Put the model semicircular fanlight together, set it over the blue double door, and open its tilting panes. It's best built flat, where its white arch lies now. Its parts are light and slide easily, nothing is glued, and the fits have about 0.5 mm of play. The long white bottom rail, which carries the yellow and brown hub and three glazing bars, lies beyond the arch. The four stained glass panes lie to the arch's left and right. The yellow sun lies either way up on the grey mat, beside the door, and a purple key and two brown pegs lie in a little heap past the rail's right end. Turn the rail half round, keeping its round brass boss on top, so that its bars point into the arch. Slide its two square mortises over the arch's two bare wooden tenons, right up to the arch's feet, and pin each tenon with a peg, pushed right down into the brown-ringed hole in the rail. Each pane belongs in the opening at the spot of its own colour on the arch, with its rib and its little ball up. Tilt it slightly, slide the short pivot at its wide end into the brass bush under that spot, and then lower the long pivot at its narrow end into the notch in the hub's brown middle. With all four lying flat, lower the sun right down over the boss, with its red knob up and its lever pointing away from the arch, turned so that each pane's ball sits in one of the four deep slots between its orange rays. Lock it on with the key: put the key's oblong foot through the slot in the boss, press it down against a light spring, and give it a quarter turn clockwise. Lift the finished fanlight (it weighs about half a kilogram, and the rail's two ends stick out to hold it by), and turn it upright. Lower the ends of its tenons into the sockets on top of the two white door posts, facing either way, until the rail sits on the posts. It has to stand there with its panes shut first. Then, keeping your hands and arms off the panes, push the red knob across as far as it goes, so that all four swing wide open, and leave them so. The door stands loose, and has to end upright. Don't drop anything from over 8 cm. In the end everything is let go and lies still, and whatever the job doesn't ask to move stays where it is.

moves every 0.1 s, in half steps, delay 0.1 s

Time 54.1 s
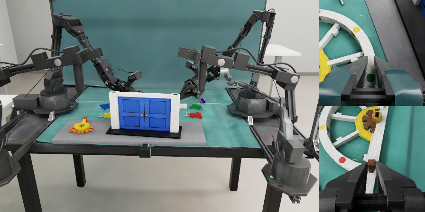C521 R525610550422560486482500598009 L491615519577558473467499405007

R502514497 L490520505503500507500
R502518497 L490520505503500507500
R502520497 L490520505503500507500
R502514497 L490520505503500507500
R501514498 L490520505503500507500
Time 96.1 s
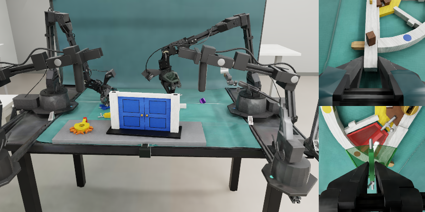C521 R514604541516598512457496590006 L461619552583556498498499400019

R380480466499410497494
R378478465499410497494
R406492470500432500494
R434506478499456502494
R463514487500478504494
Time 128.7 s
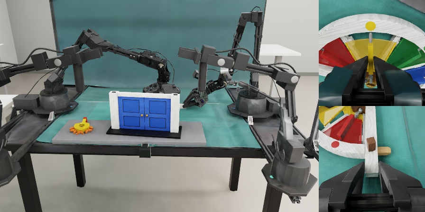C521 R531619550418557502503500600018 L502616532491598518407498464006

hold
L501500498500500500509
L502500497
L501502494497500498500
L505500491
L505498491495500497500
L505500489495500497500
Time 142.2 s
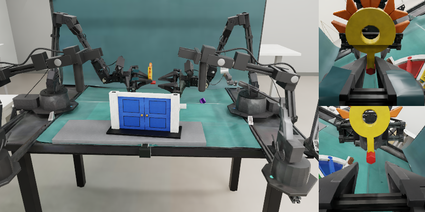C521 R500589553400500505504450586037 L494586551600501493494550414010

R479502503
R480500502
R481500500
R485500502
R483500504
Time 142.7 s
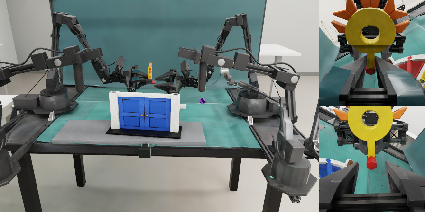C521 R496590553400500505504450586037 L494586551600501494494550414010

R483498501
R485498502
R488498500
R494498501
hold
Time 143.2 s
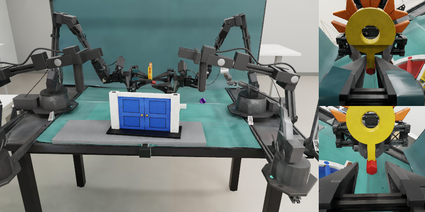C521 R493590553400500505504450586037 L494585551600501494494550414010

hold
hold
R499498502500500500462
R497498501500500500462
R499498502500500500476
R500498500499500502486
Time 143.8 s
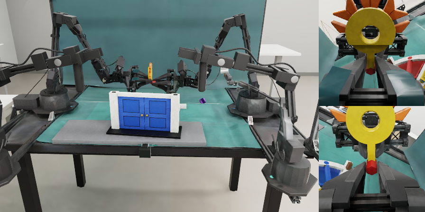C521 R493590554400500505504450586014 L494585551600501494494550414010

R499498502499500502486
R499498502500500500486
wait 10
L500498500501498498529
L500498500501498498529
L498500499500500500521
L499502497
L499502494
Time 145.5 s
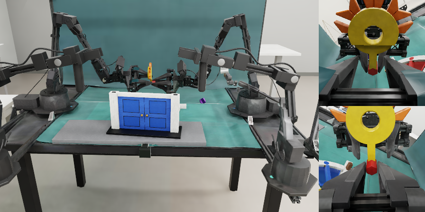C521 R493590553400501505504450586014 L494585552600500495495550413037

hold
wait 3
L477502500
L455502500
L418504503
L393508506
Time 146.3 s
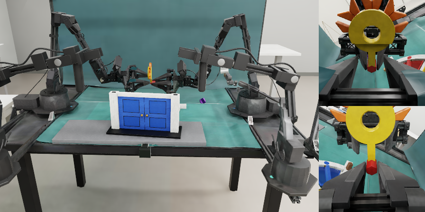C521 R493590553400501505504450586014 L490585551600500494494550413037

L386522509492498514500
L388538511481496526500
L404566504466492547500
L415592501454488563500
L426598499453484565500
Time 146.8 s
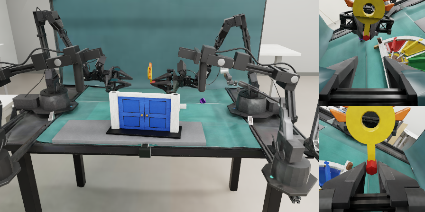C521 R493590553400501505504450586014 L467591552598520495489531406037

L431594497457482563500
R500506504523502479490 L443580493466484552500
R498510511546502456490 L449570495473484544500
R498514515557500441490 L463554496482490533500
R495514516556496436490 L471540498488494523500
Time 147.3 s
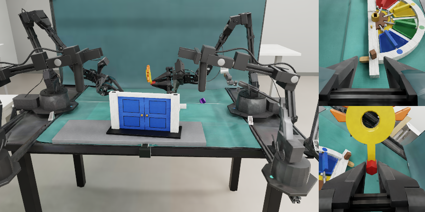C521 R493591555402516508495435576014 L458604551587549497494504400037

R494514513554488432490 L481528500495496516500
R494510510549482432490 L487522502498498511500
R494510510546476430490 L490518501500500507500
R492508509541472429490 L491516499
R493506512536464426490 L493516500
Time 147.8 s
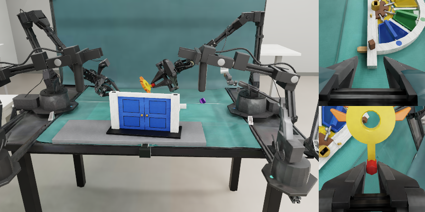C521 R493595559422561513449425541014 L456606551584555497497500400037

R493510507524464423490 L493516500
R494516506514462424490 L493516500
R496516510512458423490 L493510500
R499516513504456425490 L496506500
R498512518499456426490 L497504501
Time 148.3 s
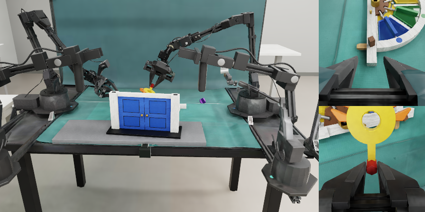C521 R492597560469595508405468500014 L455608551583556497496500400037

R499516516496462439490
R500522512493470451490
R500530507494482472490
R500534504496492488490
R498526503
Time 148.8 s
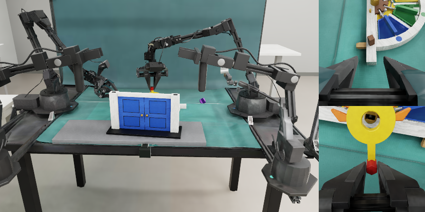C521 R492602562498600503402499481014 L455608551583556497496500400037

R498520503
R501512503
R503510502
R505508503
R506508501
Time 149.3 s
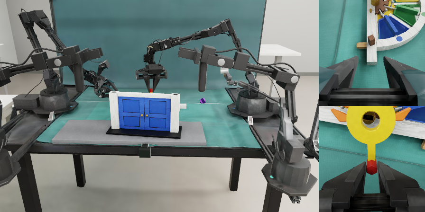C521 R491604562498600502402498481014 L455608551583556497496500400037

R503506502
R506506501
R504506500
hold
hold
hold
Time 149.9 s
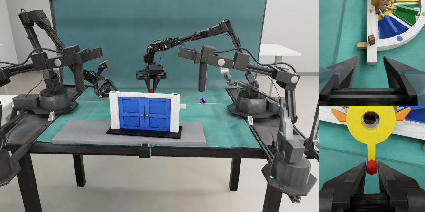C521 R492605562499600502402499480014 L455608551583556497496500400037

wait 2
R499510502 L508514498
R499518502497500498490 L514528500500498500500
R502516501 L513522498
R500514500497500498490 L517520496
R499512502496498500490 L519520495
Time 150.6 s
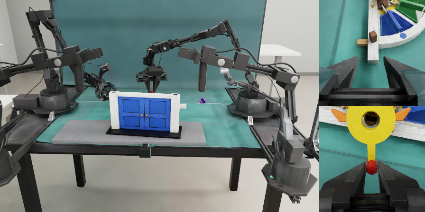C521 R492608563501600500402501480014 L456613552582557498498499400037

R498514499 L522520495
R499508502 L519508495
R500504500 L519504495
L520504494
L519504495
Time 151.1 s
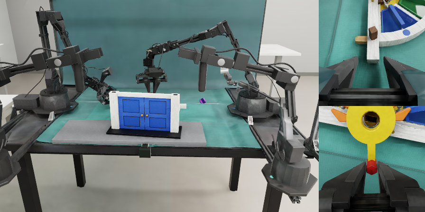C521 R492609563501600499402500479014 L457617552582558498498499400037

L521504497
L521506497
L521506497
L517500496
L512496496
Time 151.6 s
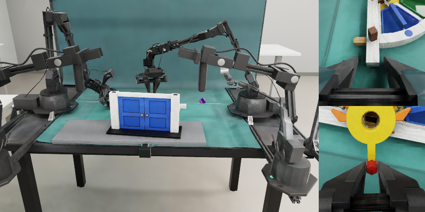C521 R492610563501600498402500479014 L459619552582557498498499400037

L510496495
L510496495
L509498496
L509496496
L507496497
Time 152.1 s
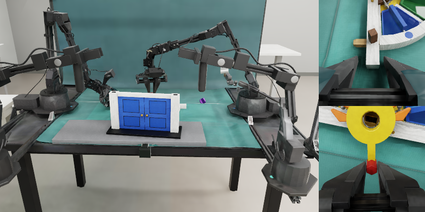C521 R492610563501600498402500479014 L460619552582557498498499400037

L505498496
hold
hold
hold
hold
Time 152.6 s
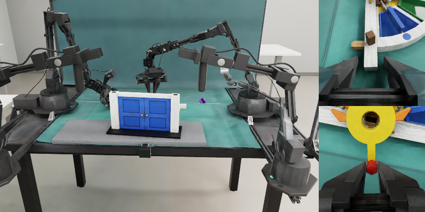C521 R492610563501600498402500479014 L461619551582557497497500400037

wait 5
R498502499
hold
hold
hold
hold
R498502499
R498504499
R500508500
R503510499499500497490
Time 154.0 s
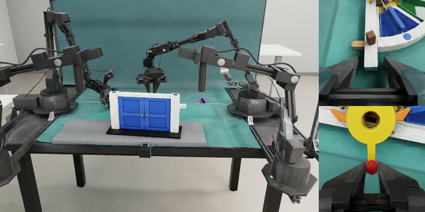C521 R492610563501600498402500479014 L461619551582557497497500400037

R503514499
R503516499
R501516498
R503518499
R503514499
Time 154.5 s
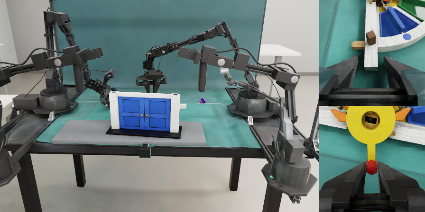C521 R492613563502600498402501480014 L461619551582557497497500400037

R502510497
R503506499
R502506497
R504504498
hold
R501504498
R504504498
R501500498
hold
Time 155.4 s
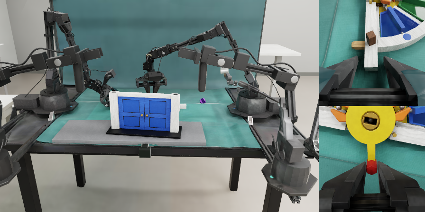C521 R491614563501600498402501480014 L461619551582557497497500400037

hold
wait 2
R500500500500500500520 L500500500498500499475
R499500502500500500520 L500500500498500499474
R499500502500500500515 L500500500500500500486
R496498500 L499500502500498500494
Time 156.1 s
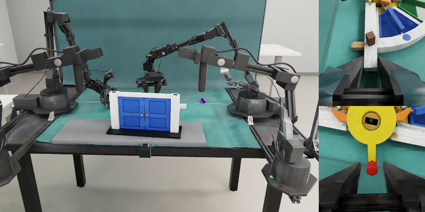C521 R492615563502600498402502480032 L461619551583556497497500400019

R496472500 L499500502500498500494
R496446500 L497500501500500500494
R509426505501516498500 L497500501500500500504
R521414508500534496500
R545436511501560491500
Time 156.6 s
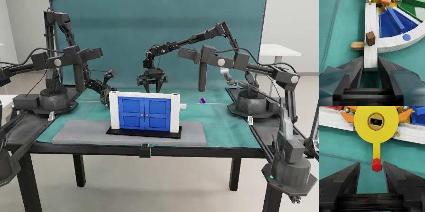C521 R494610562507600497401506485032 L461619551583556497497500400019

R566462515502578485500
R581486517502586478500
R587494516503588476500
R587496516506588475500
R586496513507586474500
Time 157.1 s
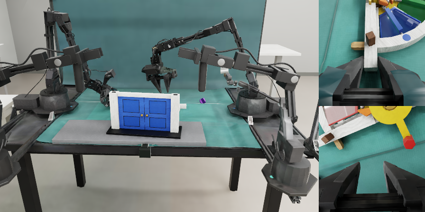C521 R510606565520598491414522545032 L461619551583556497497500400019

R584498512509586470500
R584500512510586469500
R581500513513586468500
R581500513513584468500
R581500510512582465500
